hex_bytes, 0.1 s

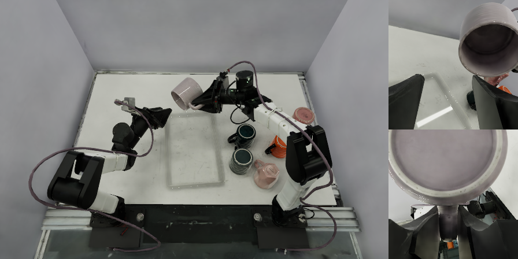R 4 693 527, -96 21 19, 19 98 -10, 15. L -126 746 538, 52 -15 84, 63 -60 -50, 61. Camera 962, -1 86 51, 100 1 0

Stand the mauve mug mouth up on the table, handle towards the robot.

800800800800800800FFF7EB82E8B07D780880546A
